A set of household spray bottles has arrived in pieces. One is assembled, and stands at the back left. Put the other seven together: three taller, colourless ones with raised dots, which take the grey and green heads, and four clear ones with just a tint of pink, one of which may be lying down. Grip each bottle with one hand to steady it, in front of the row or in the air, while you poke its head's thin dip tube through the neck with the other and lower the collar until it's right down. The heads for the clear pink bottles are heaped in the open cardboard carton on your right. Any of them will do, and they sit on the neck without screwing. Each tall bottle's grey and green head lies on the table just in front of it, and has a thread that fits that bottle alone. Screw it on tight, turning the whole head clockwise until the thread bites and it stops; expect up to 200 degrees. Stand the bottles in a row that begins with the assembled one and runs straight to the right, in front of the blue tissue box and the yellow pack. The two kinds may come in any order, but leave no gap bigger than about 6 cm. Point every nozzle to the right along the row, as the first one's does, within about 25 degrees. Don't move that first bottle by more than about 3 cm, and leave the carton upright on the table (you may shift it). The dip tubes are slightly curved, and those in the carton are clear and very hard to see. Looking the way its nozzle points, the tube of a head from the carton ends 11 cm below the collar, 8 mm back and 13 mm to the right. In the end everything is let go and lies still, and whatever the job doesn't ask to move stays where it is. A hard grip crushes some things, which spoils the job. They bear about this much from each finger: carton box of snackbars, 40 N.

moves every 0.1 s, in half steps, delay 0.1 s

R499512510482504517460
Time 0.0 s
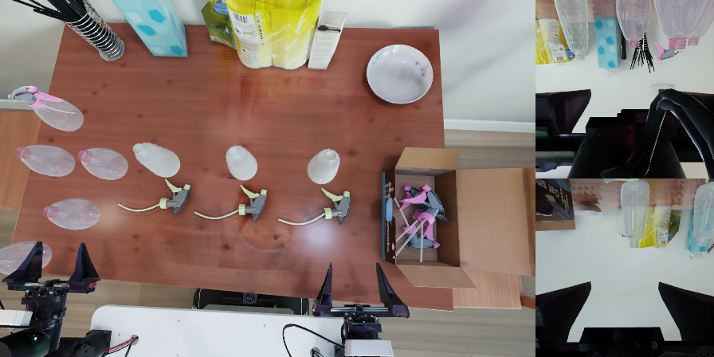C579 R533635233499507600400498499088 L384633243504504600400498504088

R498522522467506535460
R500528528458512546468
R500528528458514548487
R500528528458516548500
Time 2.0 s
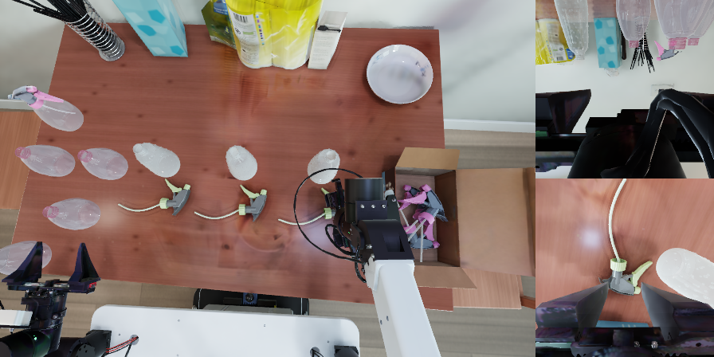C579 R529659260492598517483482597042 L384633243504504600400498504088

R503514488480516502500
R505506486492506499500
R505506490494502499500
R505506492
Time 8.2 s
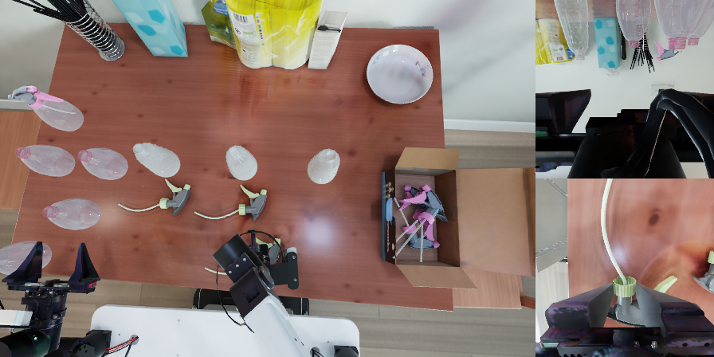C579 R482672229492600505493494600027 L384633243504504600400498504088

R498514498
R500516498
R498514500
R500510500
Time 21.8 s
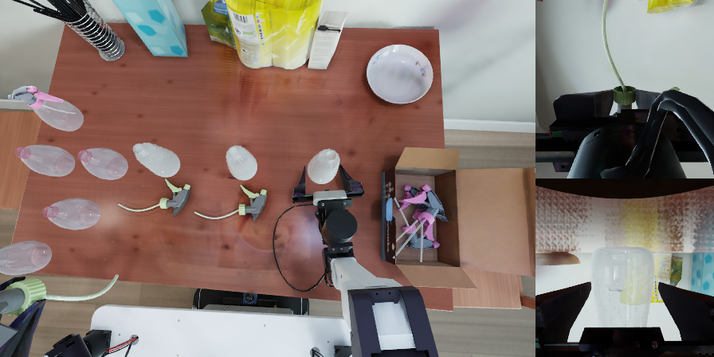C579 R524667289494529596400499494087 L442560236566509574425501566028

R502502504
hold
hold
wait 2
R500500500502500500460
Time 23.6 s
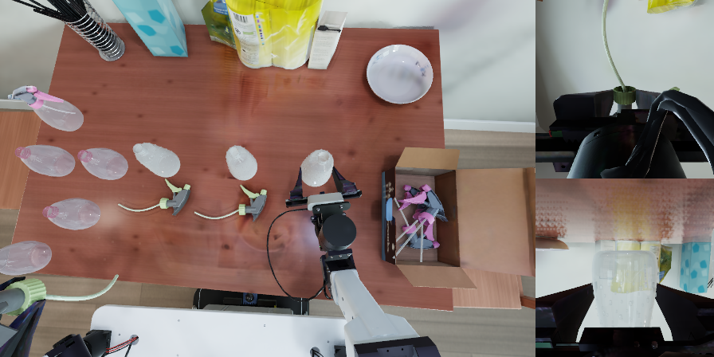C579 R518656286488527595401499487072 L442560236566509574425501566028

R439476461500484500490
R441472463500486500490
R441474461500486500490
R443474461500486500490
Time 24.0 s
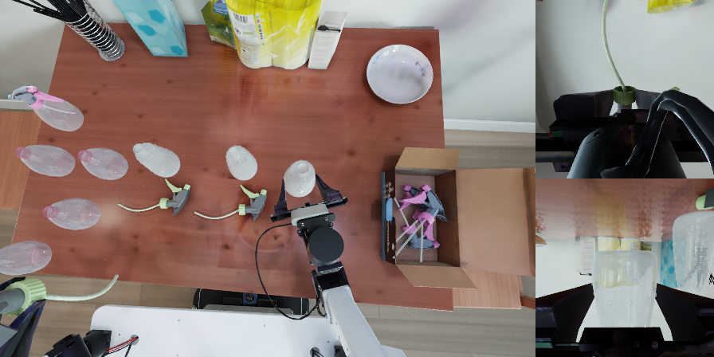C579 R506651279477527594403499477072 L442560236566509574425501566028

R443476461498486500490
R441474461498486500490
R441476461498488500490
R443478463498488500490
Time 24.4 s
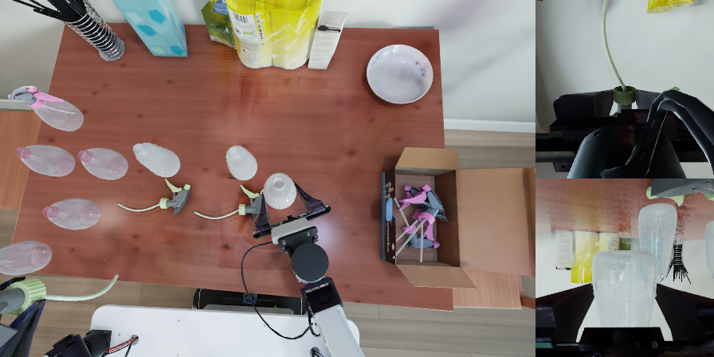C579 R495646271467527591406500466072 L442560236566509574425501566028

R443474463500488500490
R443474461500486500490
R443472461500486500490 L510502503
R441472463498488500490 L518504506
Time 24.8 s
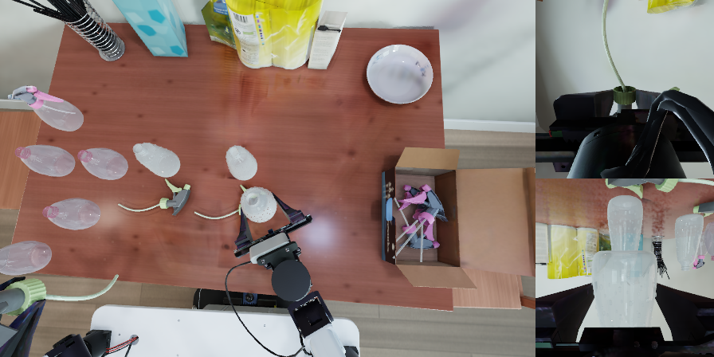C579 R483641263458527587410500457072 L442560236566509574425501566028

R443472463498488500490 L521502508
R443472463500488502490 L521502510
R443472463500488502490 L521502510
R447472465500488500490 L519498510
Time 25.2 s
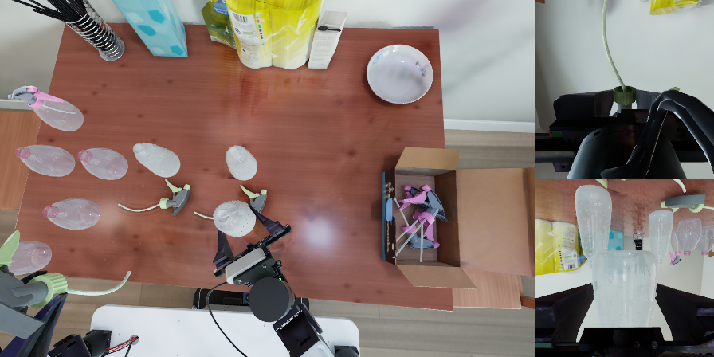C579 R472636255450528582415500448072 L446561238567510574426500567028

R468480479500494500490 L511498507
R475484484500496500490 L510498505500498498490
R475484484500496502490 L510496505
R473480484500494502490 L510498505
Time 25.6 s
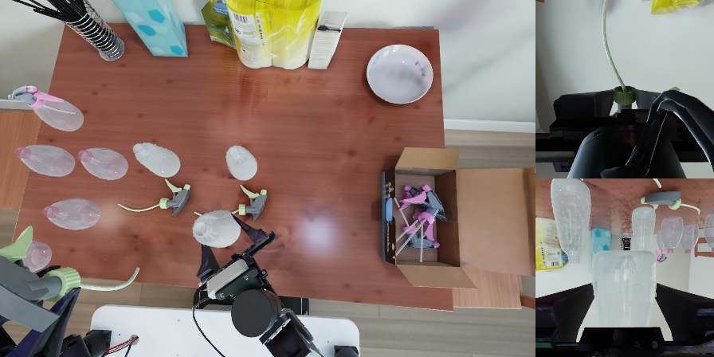C579 R465633251445528578418501442072 L449562239566510574426501567028

R477484486 L508498505
R483488490500498502490 L506496505
R487488493 L506496503
R489488493500498502490 L504496502
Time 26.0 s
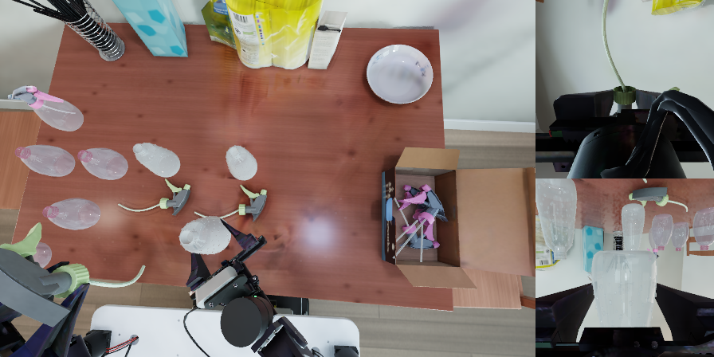C579 R460631248442528576421500439071 L450562239566510574425501567028

R487488493 L504496502
R487488493500498502490 L504498502
R489488493 L504498502
R494492497 L502498502
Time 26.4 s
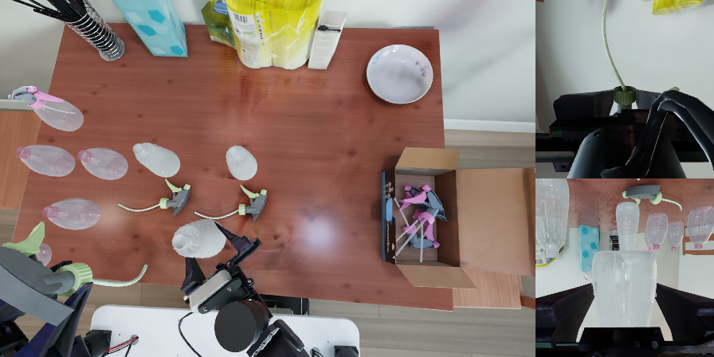C579 R458630246440528575422500437071 L451562240566510574425501567028

R498494500
R500492502
R500492502
R500492502
R500492502
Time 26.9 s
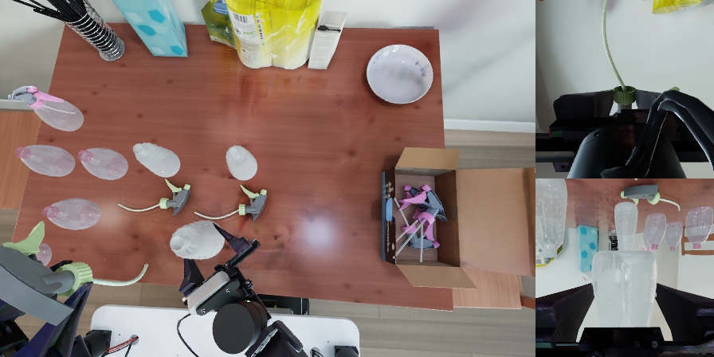C579 R458630246440528575422500437071 L451562240566510574425501566028

R500494502
hold
hold
hold
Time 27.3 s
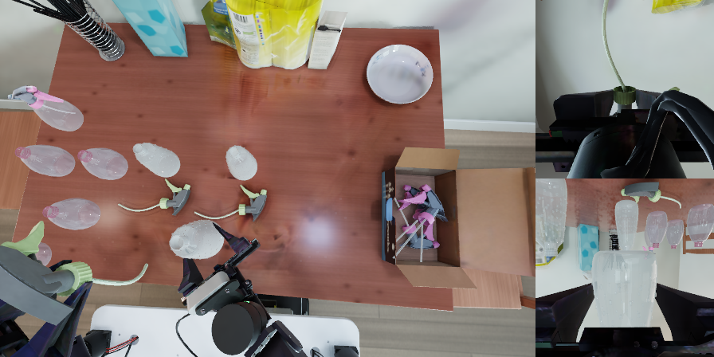C579 R458629246440528575422500438071 L451562240566509575425501566028

hold
L519506516
L536512529
L541516536
L539514534
L524520522
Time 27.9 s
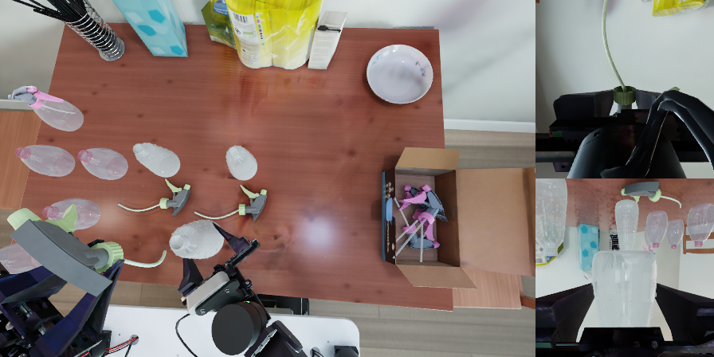C579 R458629246440528575422499438071 L457565245565510575425501566028

L511532511
L495542510
L487544513
L485552513
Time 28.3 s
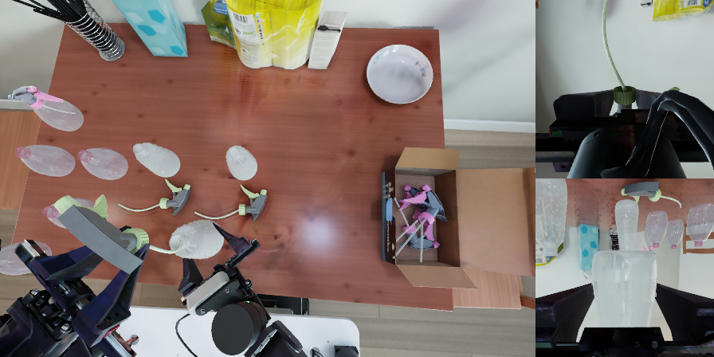C579 R458629246440528575422499438071 L459573248565511575424501566028

L487558509
L496560504
L500558496
L507554489
